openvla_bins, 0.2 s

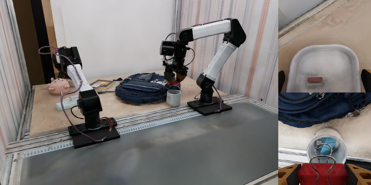R 183 -55 1054, -12 87 47, 87 -14 48, 51. L -470 -95 1400, 12 40 91, 97 15 -20, 92. Camera 457, 0 -93 -36

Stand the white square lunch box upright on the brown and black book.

129 130 128 128 128 127 108 129 128 128 128 128 128 255
